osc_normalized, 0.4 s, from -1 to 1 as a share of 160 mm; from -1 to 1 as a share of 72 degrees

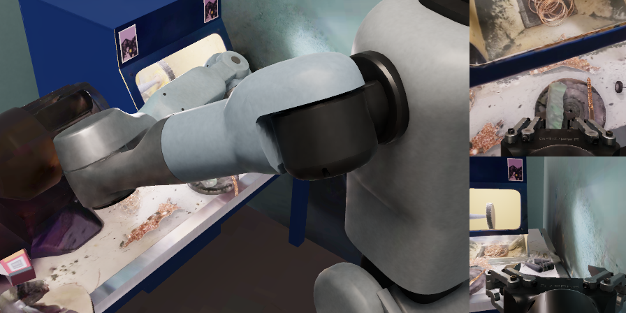R 426 -222 170, 96 12 -27, 13 -99 0, 104. L 537 73 37, 34 1 -94, 1 -100 -1, 27. Camera -420 566 877, 69 -41 -60, -52 -86 0

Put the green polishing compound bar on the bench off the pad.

[0.000, 0.000, 0.000, 0.000, 0.000, 0.000, -1.00, -0.120, 0.107, 0.118, -0.005, -0.004, -0.174, 0.73]
